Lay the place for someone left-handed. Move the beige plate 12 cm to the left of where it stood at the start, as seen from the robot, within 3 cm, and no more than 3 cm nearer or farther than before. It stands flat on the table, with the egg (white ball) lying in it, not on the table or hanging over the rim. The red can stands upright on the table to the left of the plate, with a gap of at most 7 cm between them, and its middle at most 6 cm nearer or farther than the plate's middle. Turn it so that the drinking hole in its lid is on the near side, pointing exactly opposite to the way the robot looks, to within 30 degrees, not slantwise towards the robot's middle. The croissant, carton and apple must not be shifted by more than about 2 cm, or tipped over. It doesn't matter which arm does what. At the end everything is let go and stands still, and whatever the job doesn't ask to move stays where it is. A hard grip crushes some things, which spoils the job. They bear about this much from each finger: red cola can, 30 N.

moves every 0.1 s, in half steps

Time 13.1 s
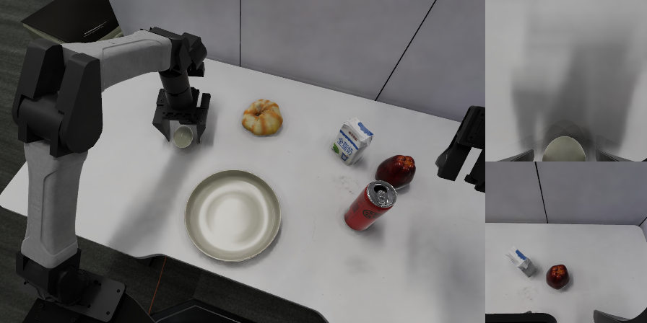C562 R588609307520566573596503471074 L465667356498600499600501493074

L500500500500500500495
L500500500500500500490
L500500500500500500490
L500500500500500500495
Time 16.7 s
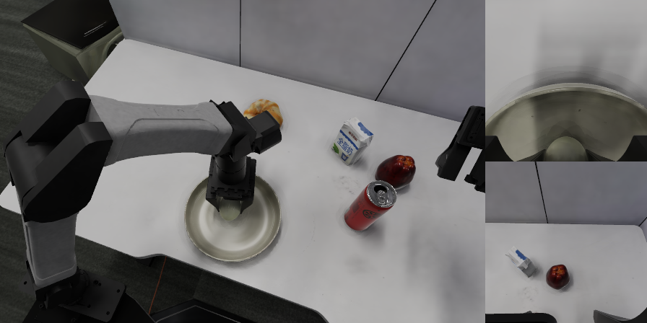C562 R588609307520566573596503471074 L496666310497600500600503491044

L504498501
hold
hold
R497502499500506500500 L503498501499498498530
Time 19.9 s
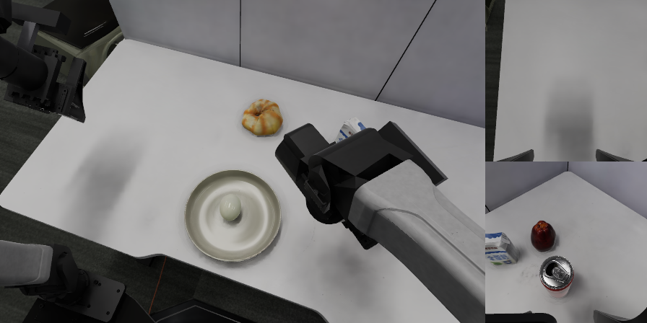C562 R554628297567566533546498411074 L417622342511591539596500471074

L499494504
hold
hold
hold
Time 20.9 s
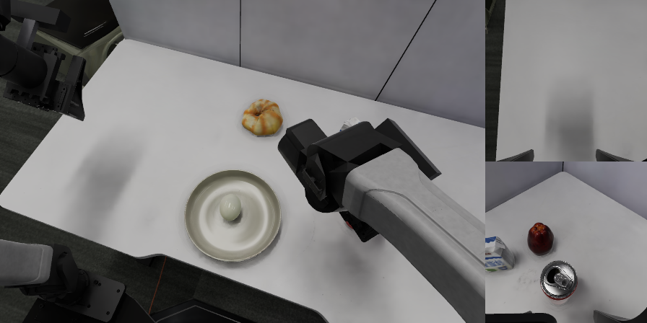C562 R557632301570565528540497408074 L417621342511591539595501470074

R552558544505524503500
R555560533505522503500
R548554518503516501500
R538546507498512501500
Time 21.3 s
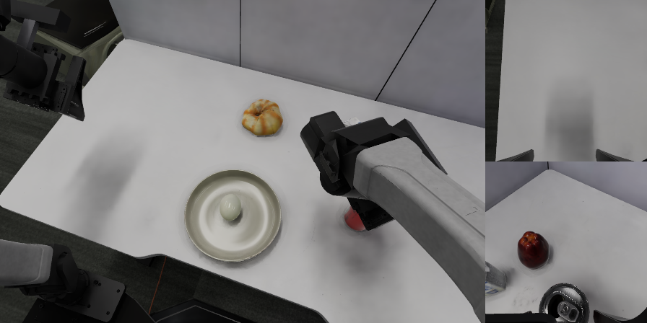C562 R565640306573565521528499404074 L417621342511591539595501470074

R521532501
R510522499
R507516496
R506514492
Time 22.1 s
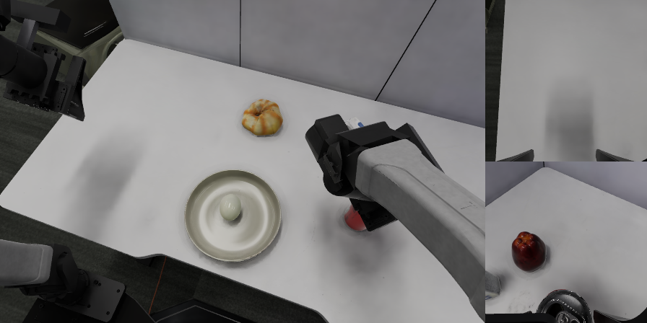C562 R567642306573565519526498404074 L417621342511591539595501470074

hold
hold
hold
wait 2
R500500500500500500494
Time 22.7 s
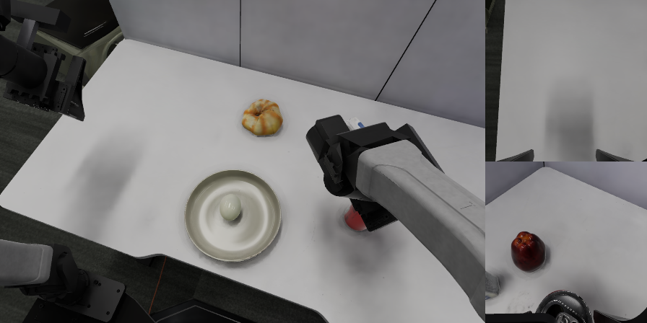C562 R567643306573565519527498404072 L417621342511591539595501470074

R500500500500500500494
R500500500500500500489
R500500500500500500489
R500500500500500500489
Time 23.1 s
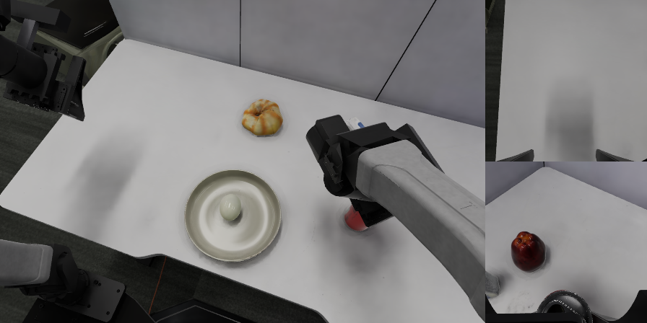C562 R567643306573565519527498404056 L417621342511591539595501470074

R500500500500500500489
R500500500500500500494
R500500500500500500489
R499500498500500500494
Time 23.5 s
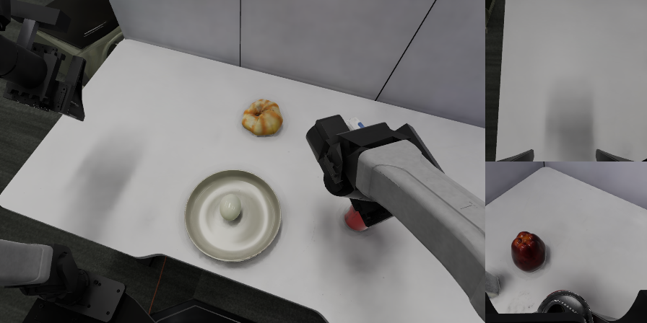C562 R567643307573565519527498404055 L417621342511591539595501470074

R499500498500500500494
R498478494497490499494
R497458490493482498504
R481414494496464499500
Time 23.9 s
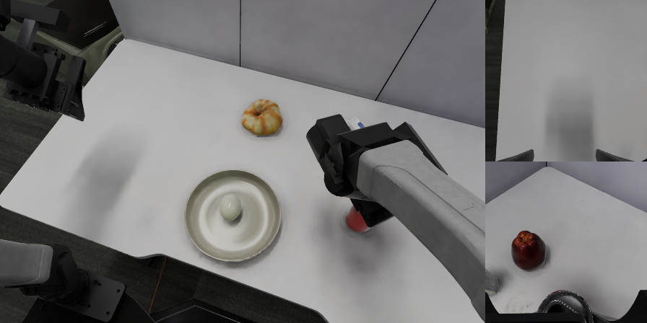C562 R568642306573565520531495405055 L417621342511591539595501470074

R468374498500450500500
R434374511505432503500
R408394522508418506500
R385440523504412505500
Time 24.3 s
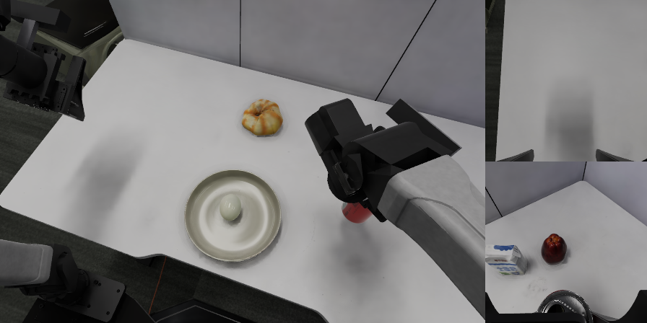C562 R559625307562565544559498419055 L417621342511591539595501470074

R372472527501410502500
R363490526501408502500
R359492525501408502500
R357484526504408505500
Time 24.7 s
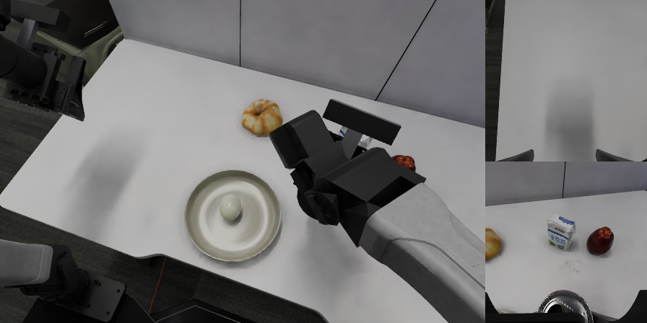C562 R539626309537567564588495453055 L417621342511591539595501470074

R356476528506408506500
R352474525506406506500
R352478523506406506500
R351484519506404504500
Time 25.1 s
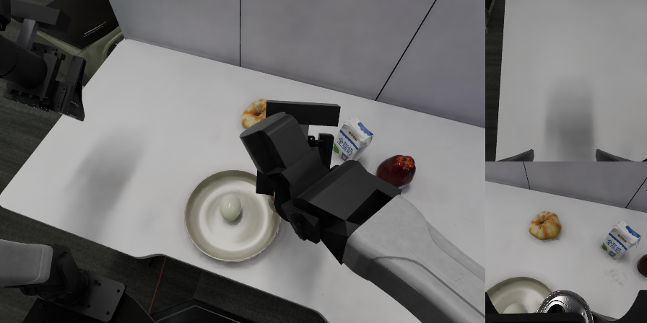C562 R522625312509568573599497490055 L417621342511591539595501470074

R349488520504404505500
R346484519504404505500
R342474520504402507500
R342466518507402508500
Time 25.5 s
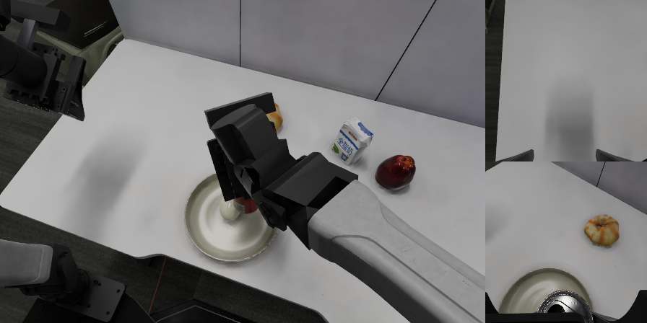C562 R500628314473571565592499539055 L417621342511591539595501470074

R342466514508402510500
R346472506505402509500
R349478501504402507500
R354482497502402506500
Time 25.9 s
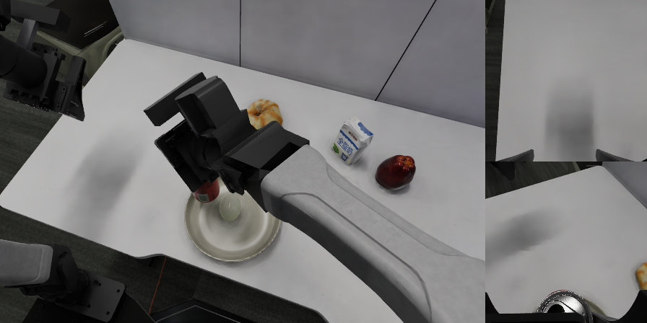C562 R478626319445569547566501575055 L417621342511591539595501470074

R360486491501402504500
R379506489503408503500
R395526488504412505500
R431560482503430501500
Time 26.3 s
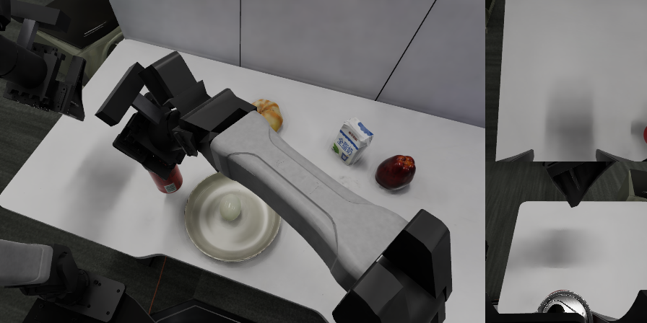C562 R460628322429566522530500596055 L417621342511591539595501470074

R456582483503446501500
R481578479502462499500
R489562485503472501500
R489542491503480503500
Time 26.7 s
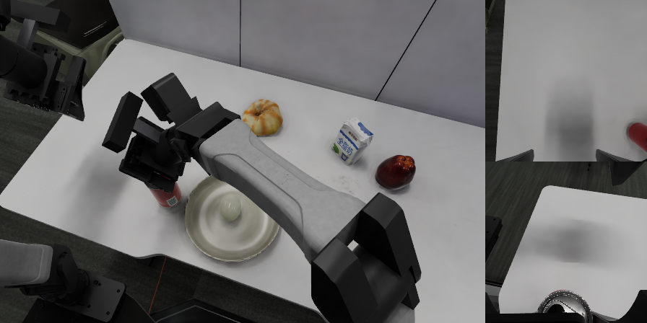C562 R458641319427568508512501599055 L417621342511591539595501470074

R487530498504486505500
R487518498502490506500
R487510500501494504500
R489508499
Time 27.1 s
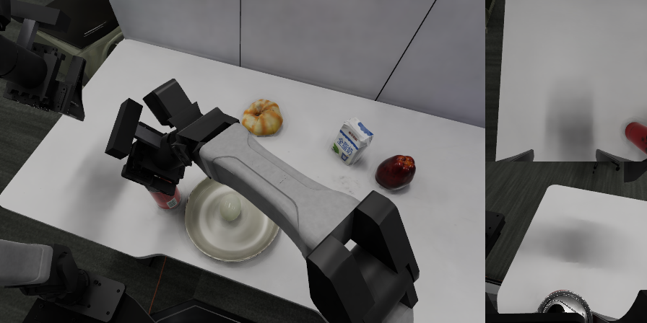C562 R457643318426567506508500600055 L417621342511591539595501470074

R491508499
R491508499
R491508499
R493506498
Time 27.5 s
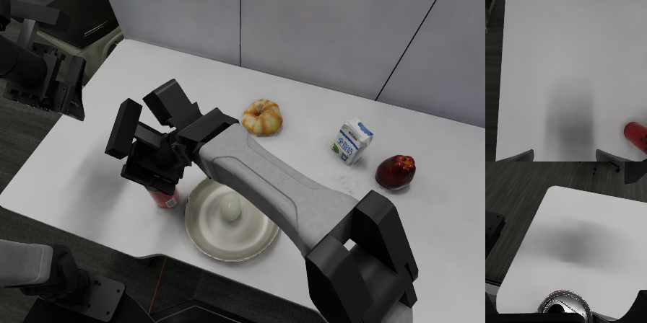C562 R456643319426567506507500600055 L417621342511591539595501470074

R497508499
R499506498
R502506499
R502506499
R502506499
R501506497
R502506499
R502506499
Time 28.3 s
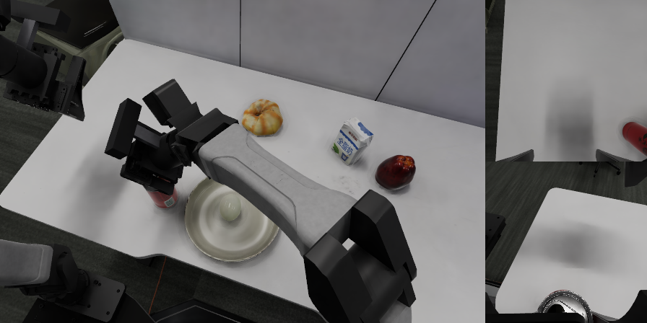C562 R456643319425566505507499600055 L417621342511591539595501470074

R504506499
R503506497
R506506498
R506506498497500499520
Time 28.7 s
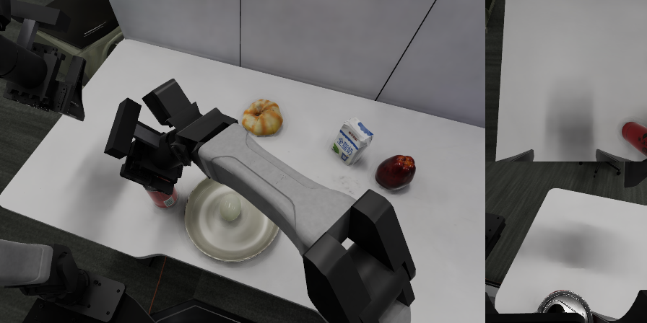C562 R456643319425566505506500600057 L417621342511591539595501470074

R506506498497500499520
R505504496499500498514
R502490499
R513466500506500504500
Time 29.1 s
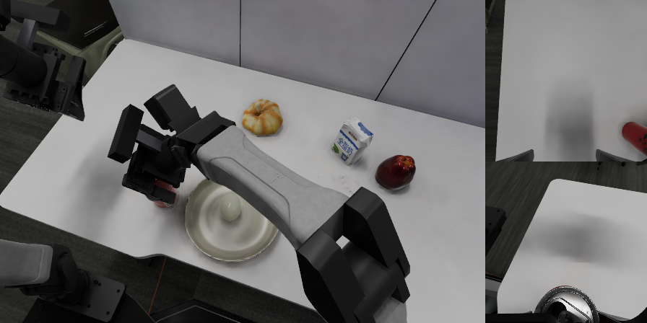C562 R457647318427569503506503600074 L417621342511591539595501470074

R527454498506498504500
R553426495506498504500
R575392497506498506500
R585362497509498510500
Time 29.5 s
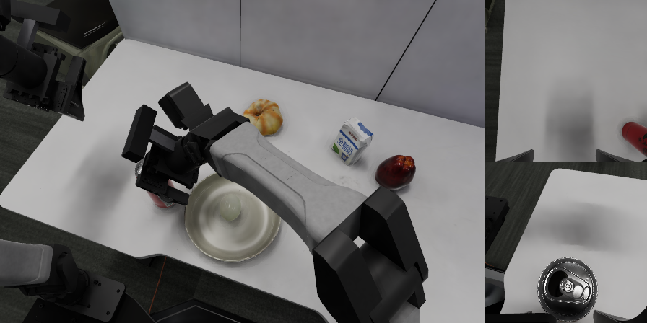C562 R466645317430571502508505600074 L417621342511591539595501470074

R589354494510496511500
R570378490510496511500
R553410487507494508500
R527446485504494507500
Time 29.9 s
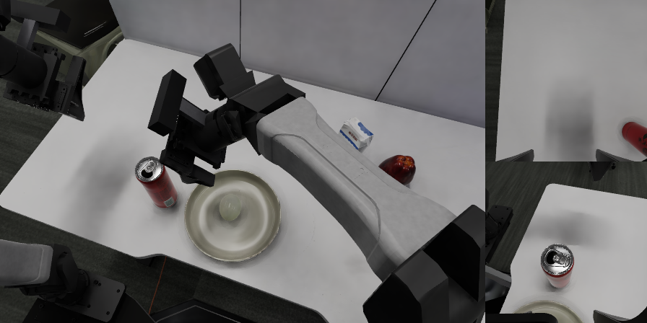C562 R477629319427568506509501600074 L417621342511591539595501470074

R511468484502494506500
R501470485502494506500
R498466488504496507500
R498464492506496506500
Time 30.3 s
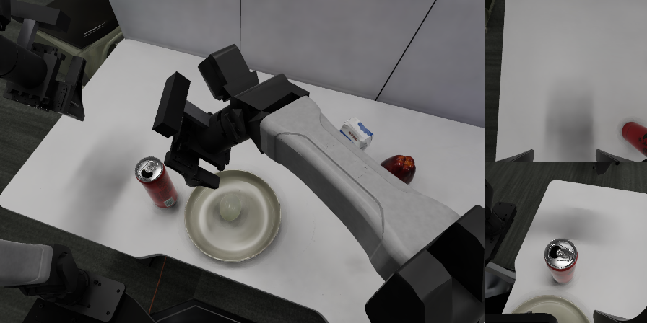C562 R479629318428569504509503600074 L417621342511591539595501470074

R496462495507496508500
R496464495507496508500
R497470497506498506500
R497480499
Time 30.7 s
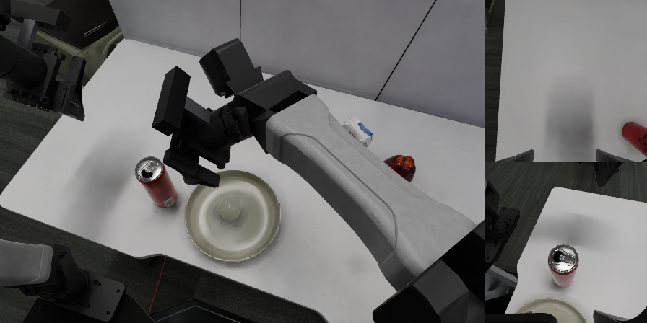C562 R478625317426567505507501600074 L417621342511591539595501470074

R498496501
R497506503
R497510503
R497508503
R499508503
R499508503
R499508503
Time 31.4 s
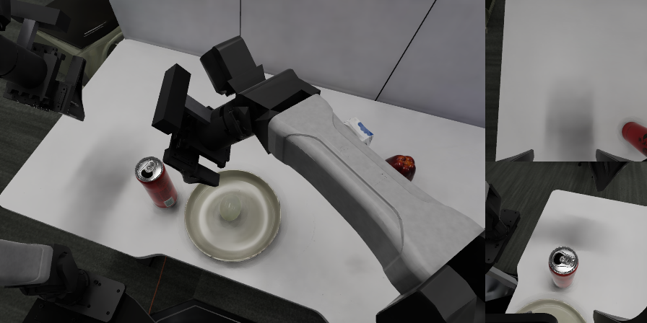C562 R478624317425566505507500600074 L417621342511591539595501470074

R499508503
R499508503
R499508503
R499508503
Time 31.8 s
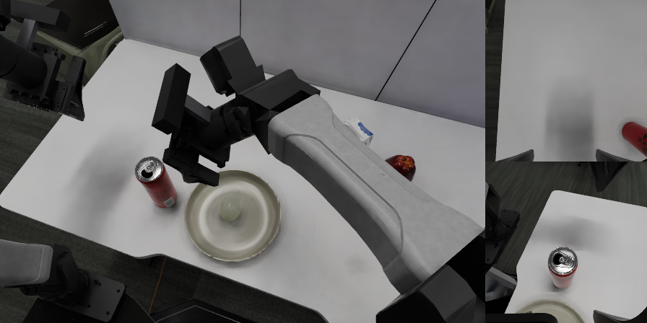C562 R478624317425566505507500600074 L417621342511591539595501470074

R500506500
R500506500
R500508500
R500506500
R500506500
R501504502
hold
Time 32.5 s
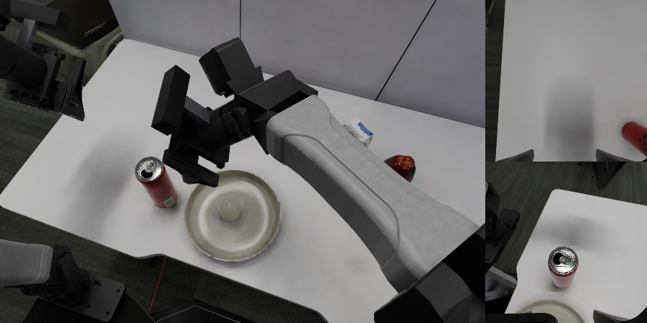C562 R478625317425566505507500600074 L417621342511591539595501470074

hold
hold
hold
hold
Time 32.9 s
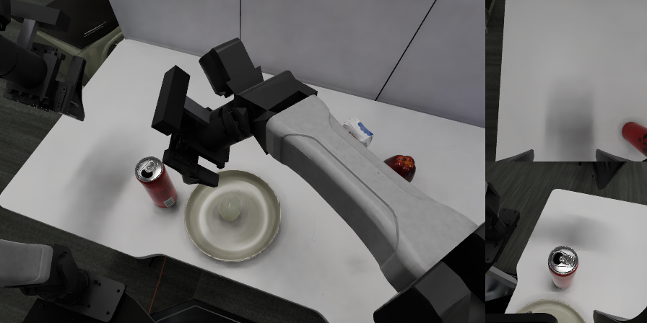C562 R478625317425566505507500600074 L417621342511591539595501470074

hold
hold
hold
hold
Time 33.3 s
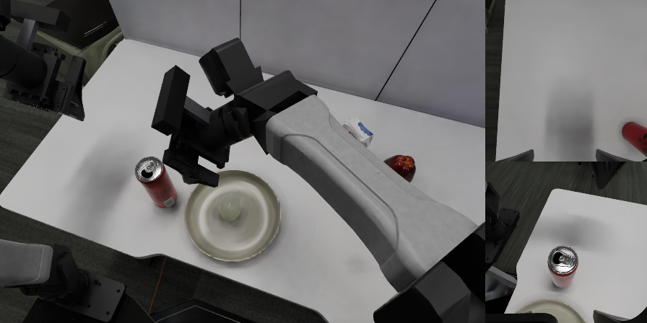C562 R478625317425566505507500600074 L417621342511591539595501470074

hold
hold
hold
hold
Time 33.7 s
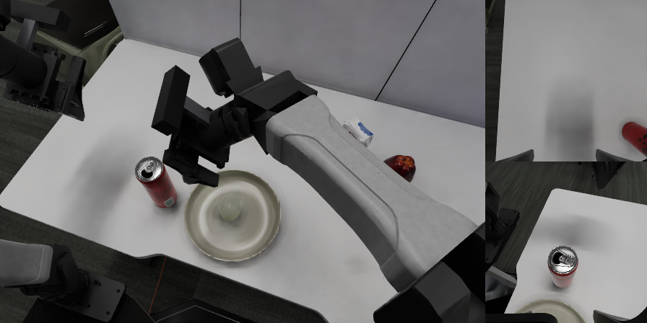C562 R478625317425566505507500600074 L417621342511591539595501470074

done
